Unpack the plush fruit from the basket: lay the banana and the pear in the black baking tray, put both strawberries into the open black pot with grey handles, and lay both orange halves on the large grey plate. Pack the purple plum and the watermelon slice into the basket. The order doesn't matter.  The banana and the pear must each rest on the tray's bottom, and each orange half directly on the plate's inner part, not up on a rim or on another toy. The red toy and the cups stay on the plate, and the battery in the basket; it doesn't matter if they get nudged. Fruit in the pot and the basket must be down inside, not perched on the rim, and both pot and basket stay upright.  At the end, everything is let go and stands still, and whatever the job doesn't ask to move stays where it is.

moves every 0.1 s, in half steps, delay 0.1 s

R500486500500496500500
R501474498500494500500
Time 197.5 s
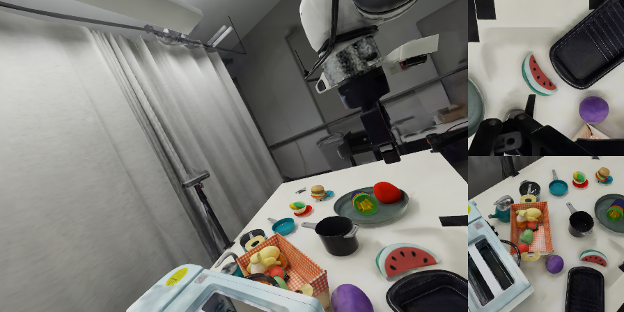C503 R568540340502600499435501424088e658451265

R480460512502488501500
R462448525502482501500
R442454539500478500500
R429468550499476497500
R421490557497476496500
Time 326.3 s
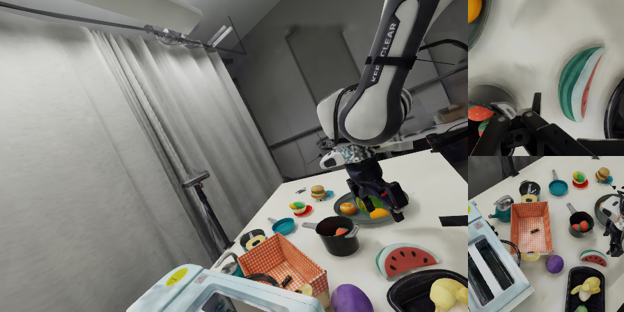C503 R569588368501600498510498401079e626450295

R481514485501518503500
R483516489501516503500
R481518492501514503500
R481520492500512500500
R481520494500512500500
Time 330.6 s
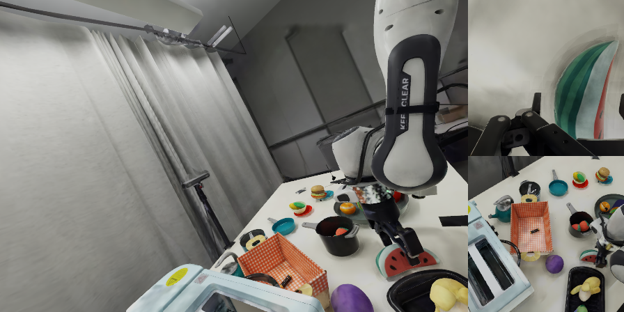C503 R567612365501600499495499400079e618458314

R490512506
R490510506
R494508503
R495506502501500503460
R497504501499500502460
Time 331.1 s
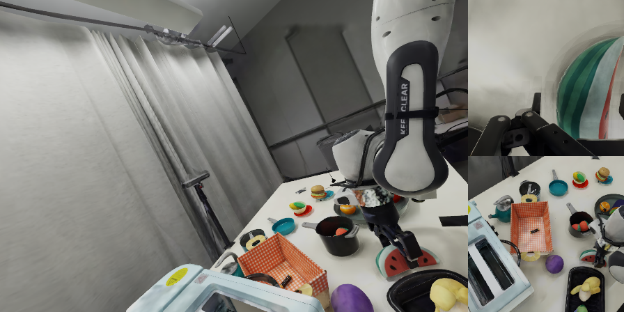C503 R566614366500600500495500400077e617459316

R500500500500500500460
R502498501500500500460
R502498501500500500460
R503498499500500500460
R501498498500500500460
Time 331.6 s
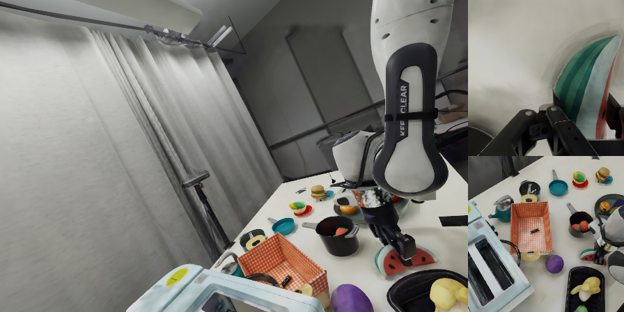C503 R565615366500600500495500400044e617459316

R501498498500500500460
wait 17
R505490496
R507482492
R505456491
R502432492500496500490
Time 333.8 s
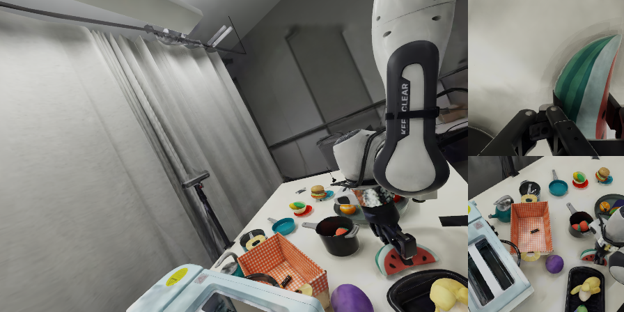C503 R566613366499600500494500400044e617458315

R487416500500494500490
R474408506503492499490
R458416511503490499490
R441426516503490499490
R428440520500490500490
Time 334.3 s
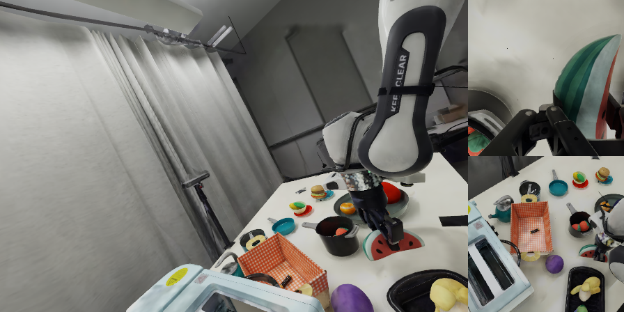C503 R561600366498600503496503400044e620454305

R417450523500492500490
R411458525497492501490
R406464526498494499490
R402472529498494499490
R400478532498496499490
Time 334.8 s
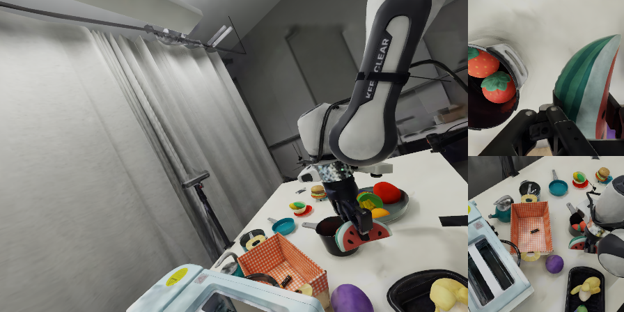C503 R547588368496600506502506400044e619453303

R401484535498494499490
R401488540
R400490541499496497490
R399492543501496498490
R398494545502496496490
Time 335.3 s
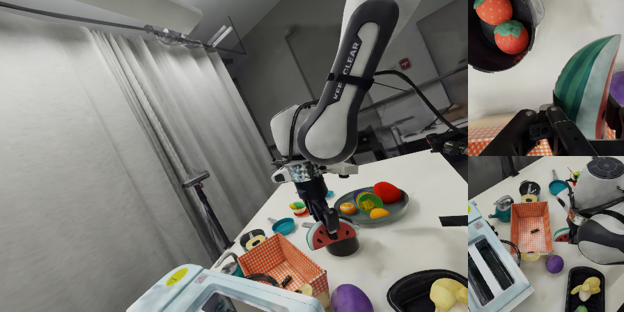C503 R530582372494600507506507400044e615456307

R399496548502496496490
R398498549500496496490
R398500554499496497490
R401504558501496498490
R400508562502496496490
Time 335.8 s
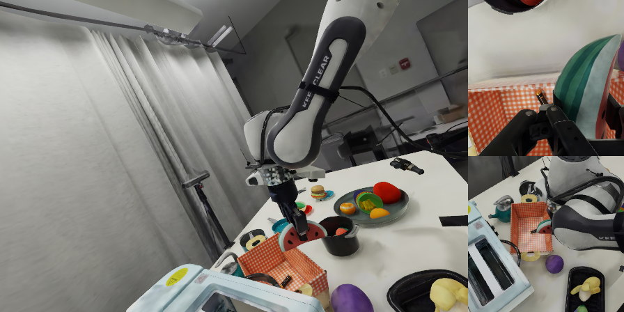C503 R512577376492599508511509401044e608461313

R404516564
R402520567502498496490
R405534571502498496490
R409546576504496497490
R423570574505496496490
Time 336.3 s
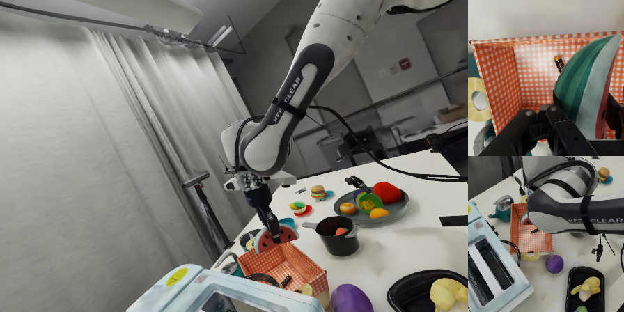C503 R495575383490599509515511402044e599470320

R436590572505496496490
R455610562503496495490
R468618555502496496490
R480594546
R483586543
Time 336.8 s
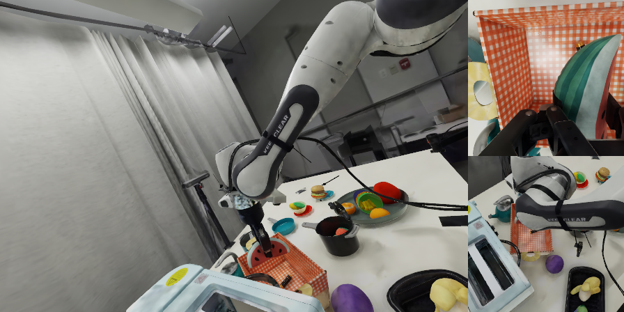C503 R486588389491599510517511402044e590483327

R487578541505496498490
R489574537505496498490
R491566534505498498490
R492562532
R494558533
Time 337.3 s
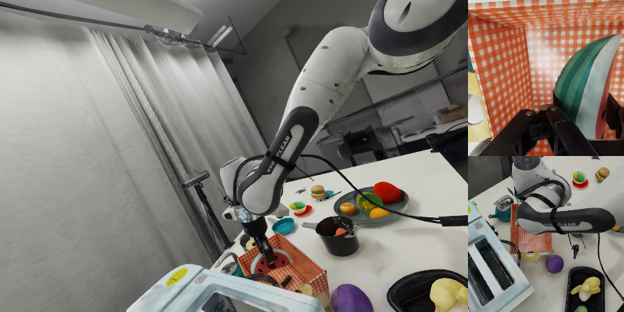C503 R484598391491599510518511402043e587490329

R494554531
R494552531
R495550529
R497548530
R498548529
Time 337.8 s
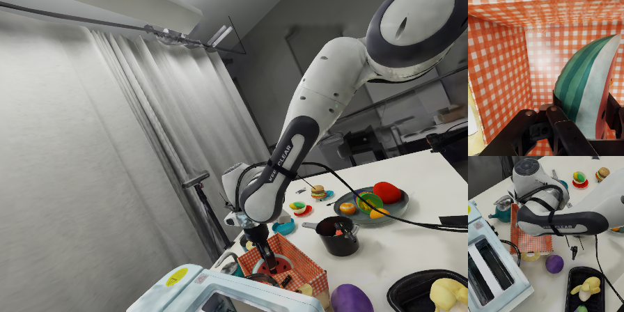C503 R484602392491599510518511402043e586493330

R498548529
R499542527
R499536527
R499532527
R499530527
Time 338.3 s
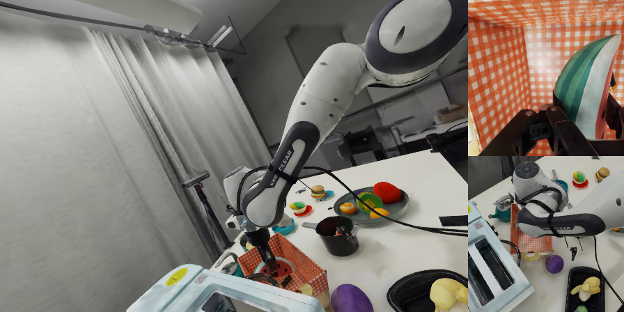C503 R483605392491599510518511402043e585495331

R500530525
R502530526
R502528522
R499520515
R498510508
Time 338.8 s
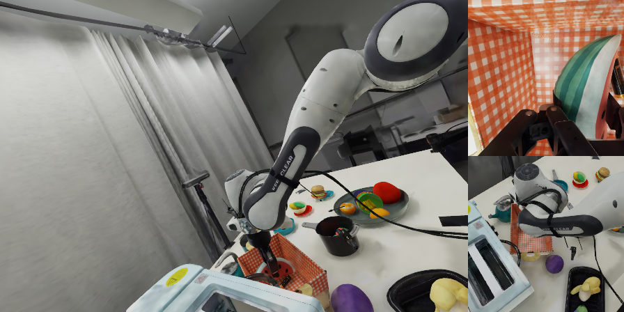C503 R484608395491599511518513402043e584497332

hold
R498494499
R501492498
R502494496
R505498496
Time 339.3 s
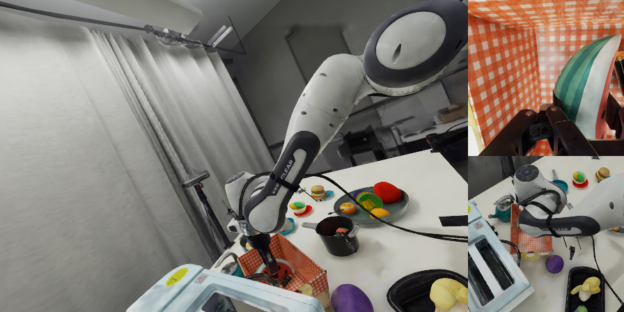C503 R483609396491599512518513403043e583499332

R506498497
R506498497
R506498497
R506498497
R506498497
R506498497498498499522
R506498497498498499522
R506498497498500499522
R506498497498500499514
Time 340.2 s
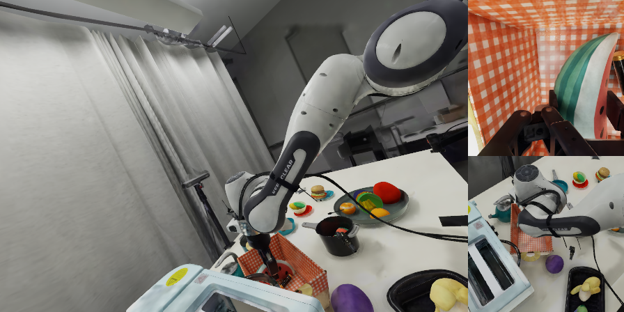C503 R483609396491599512519513403061e584499332

R506498497498500499505
R506498497
R504500497
hold
hold
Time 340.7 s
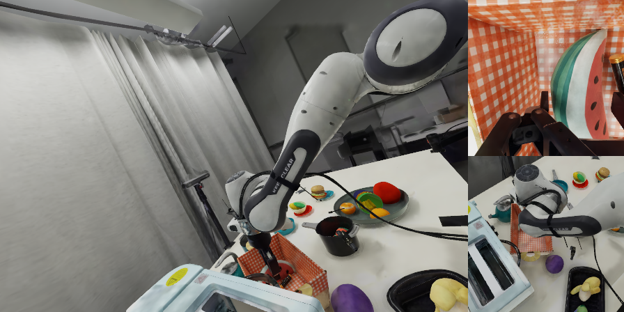C503 R484609396491599512519513403066e584497332

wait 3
R504492493
R512484486
R517458482
R520436479
R518416480
R518406480500502500500
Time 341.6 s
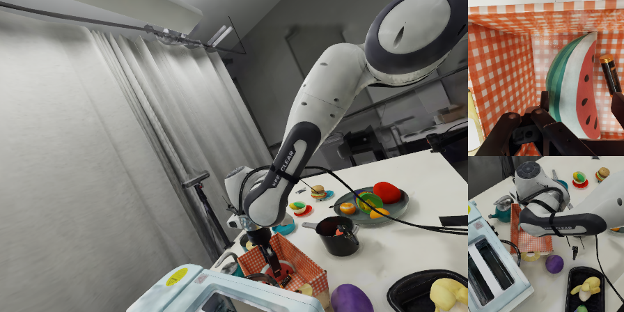C503 R485602394491599511519513403066e586492330

R526410473498508499500
R533418464496512498500
R540436456496516500500
R545450451496518500500
R553462444496520498500
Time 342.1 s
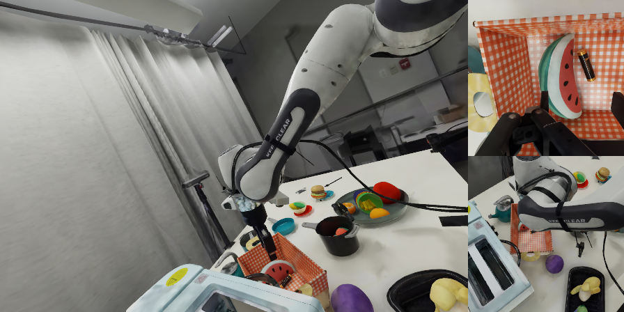C503 R489588389492599510516511402066e591482326

R559468437496520498500
R562472431496522498522
R564474428496522500522
R564478428497524501519
R564482428496524503509
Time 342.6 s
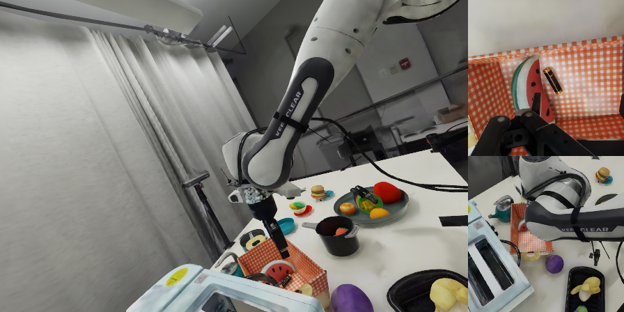C503 R499583378496600507506507400084e597471319

R560488428498522504500
R557492429500522504500
R553498431500522504500
R552500430500522504500
R549506431500522504500
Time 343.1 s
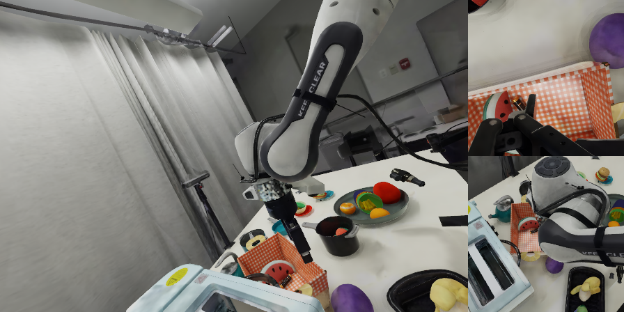C503 R511583364499600503496503400088e605462311

R545508433502522505500
R527504455503518506500
R519510460503516506500
R509512466503516506500
R505516466501514507500
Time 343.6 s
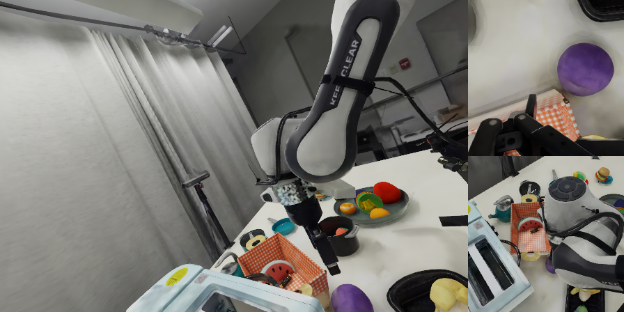C503 R521586353501600501487501401088e609457305

R495510475502512508500
R489510483502512508500
R483510489503510506500
R481510494503510506500
R478512495503510506500
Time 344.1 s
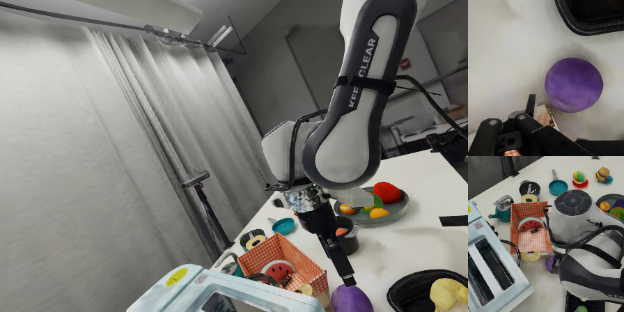C503 R525590348501600500483500402088e610457304

R474512497503508506500
R474514497503508506500
R471516498503508506500
R472514501503508506500
R470512504503506506500
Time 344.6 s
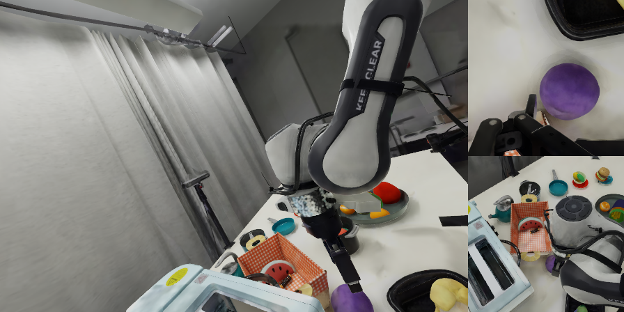C503 R526593346501600499480500402088e610457304

R469506506503506506500
R468504508503504506500
R467502510505504507500
R467502510505504507500
R475502509504504505500
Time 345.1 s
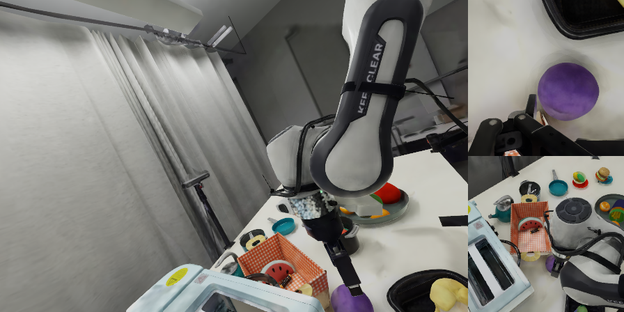C503 R525593346500600500479500402088e609457304

R482502508
R488500509
R493500508
R497500505
hold
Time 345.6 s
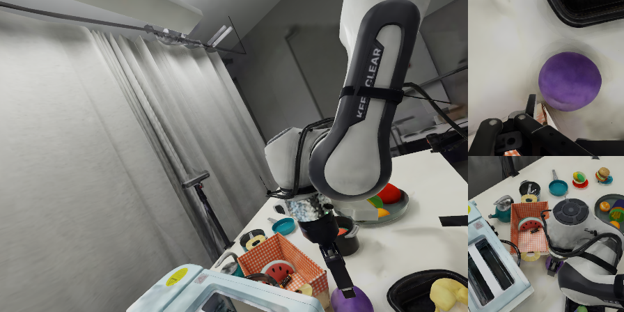C503 R522594347498600501477501403088e608458305

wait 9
R503508499
R500518500502498501500
R499542502
R496564503503498504500
R497578501
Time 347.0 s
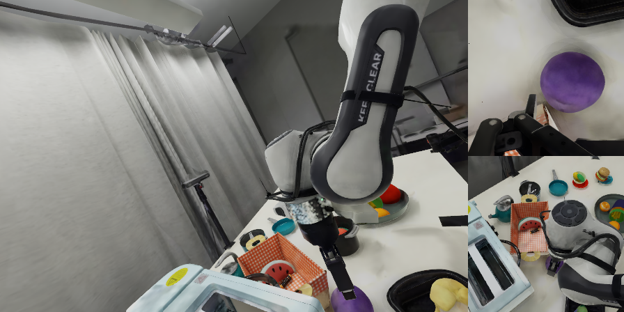C503 R522596347499600502478502402088e607459306

R497578501
R497568501
R496548500
R495536502
R492528502
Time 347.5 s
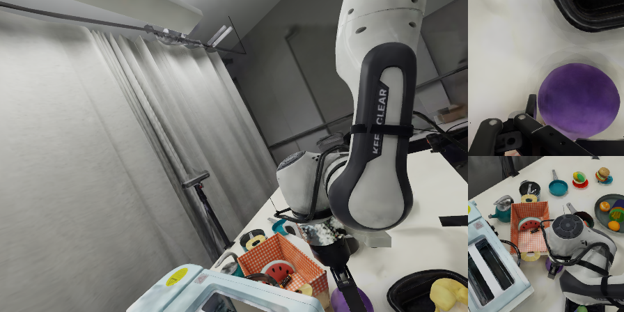C503 R522608347498600502479502402088e602464311

R491524504
R491524504
R490524506
R490526506
R490526506
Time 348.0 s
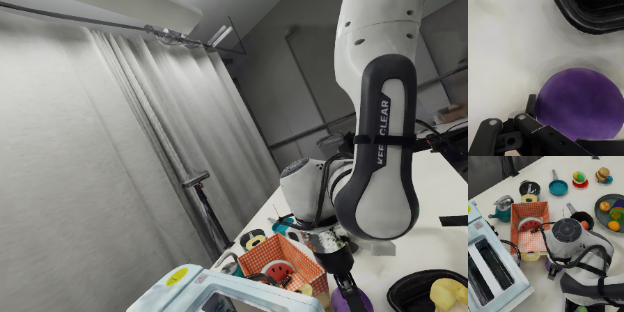C503 R522612347498600502479502402088e600465313

R491520504
R491514504
R493508505
R493504505
R493504505
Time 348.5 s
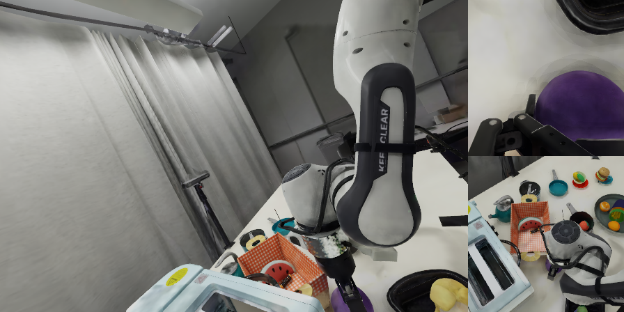C503 R522614347498600502479502402088e598467314

R494504503
R494504503
R496504503502500501460
R497502501502500501460
R500500500500500500460
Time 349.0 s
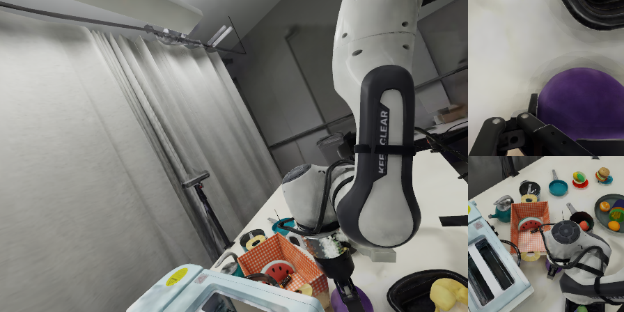C503 R521615348497600503479502402076e598467314

R501500498500500500460
R501500498500500500460
R501500498500500500460
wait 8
R508494498
R512486495
R519462490
R526438485497498501490
R536412483497496501490
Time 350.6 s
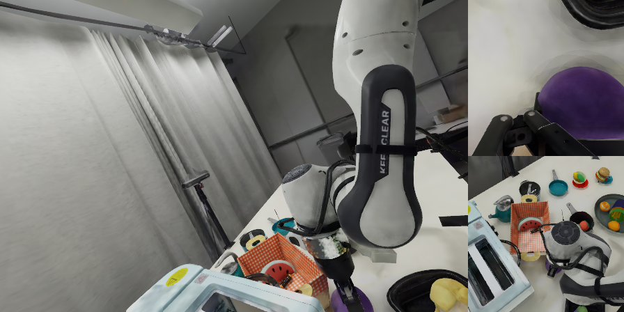C503 R521614347497600503479503402076e599466313

R545396484496492500490
R554388493494490499490
R559388500494488499490
R553390511494486499490
R548394517494486499490
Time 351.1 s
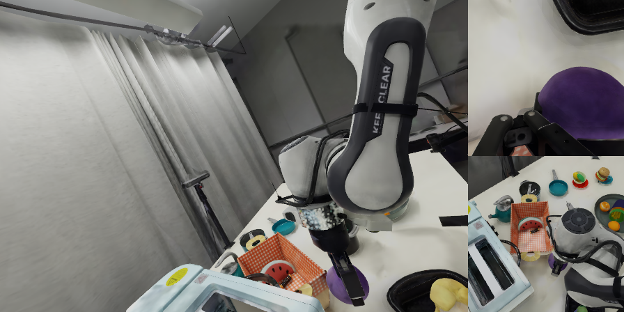C503 R525599348495600502481501402076e607459307

R527404526494486499490
R507412533494486499490
R478430540492486498490
R455446546491486500490
R438466548488486501490
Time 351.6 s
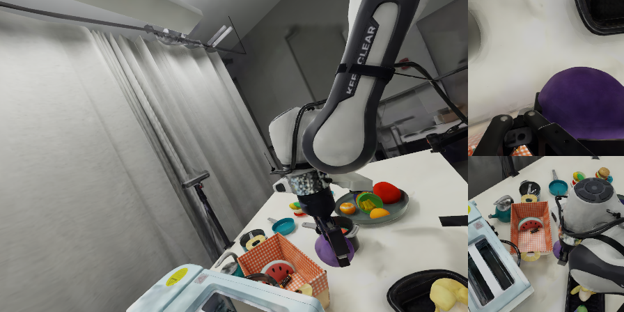C503 R525583356495600502487501401076e613455303

R426482549488486501490
R419498549487486500490
R416508550488486501490
R413516551488484501490
R412520548489484499490
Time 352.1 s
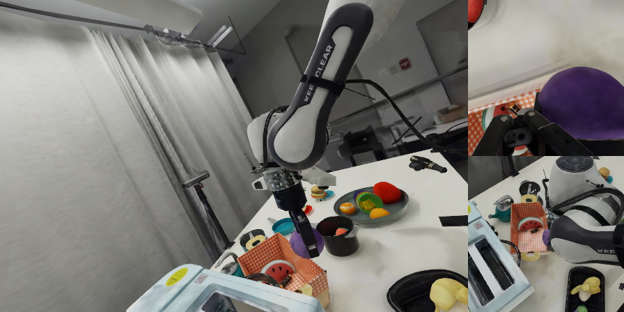C503 R514581364493600498492498400076e608460310

R412526545489484499490
R411530543491484500490
R415540540491484500490
R419550536492484498490
R433564527492484498490
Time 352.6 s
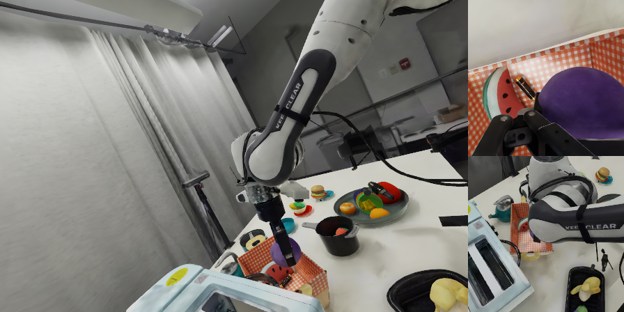C503 R499586371492600495497494400076e599470320

R446574521492484498490
R465554515494486499490
R478552511494490499490
R487544507496492500490
R491540504498492499490
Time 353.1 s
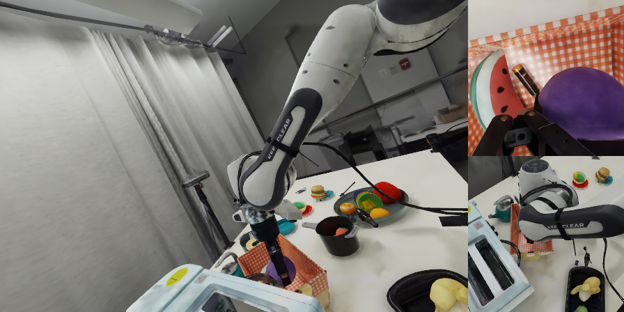C503 R492599373493599491502491400076e591482326

R491530504500494500490
R488526505499494502490
R488522505
R490520506
R492520507
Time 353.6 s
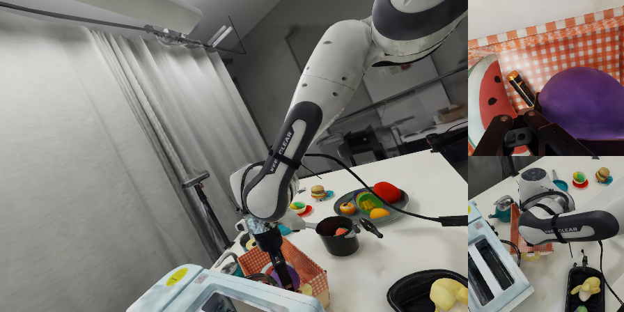C503 R491606372494599490503490400076e589485328

R492518507
R492516507
R492516507
R492512507
R492506507
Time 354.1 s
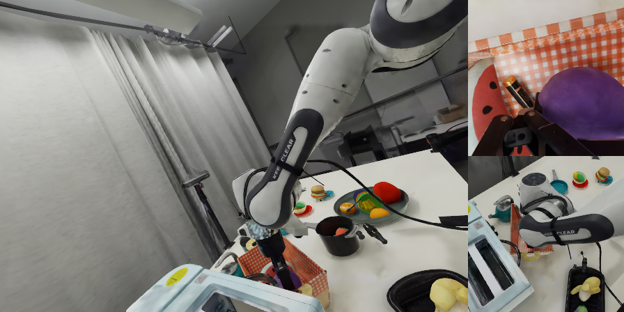C503 R491609372494599490503490401076e588487328

R491502509
R493498510
R493496510
R493496508
R493496508
